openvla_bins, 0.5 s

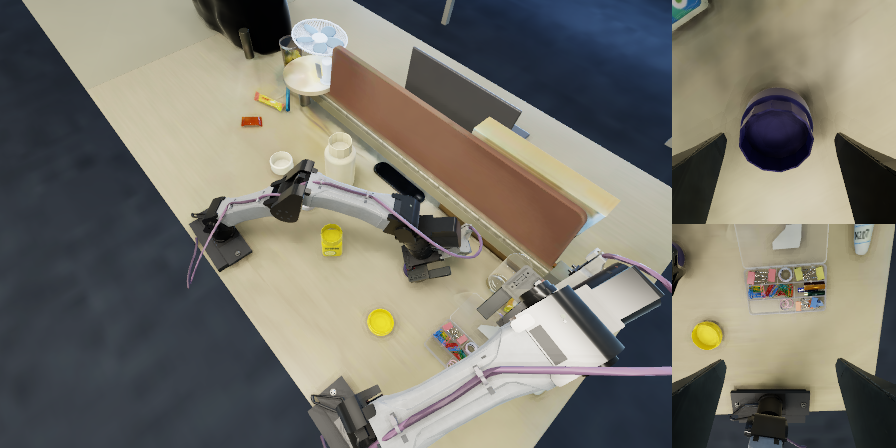R 294 181 550, 36 20 91, 61 69 -39, 87. L 218 109 899, 44 43 79, 7 86 -51, 87. Camera 877, -1 -51 -86

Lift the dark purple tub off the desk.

128 128 128 128 128 128 255 128 128 128 128 128 128 255
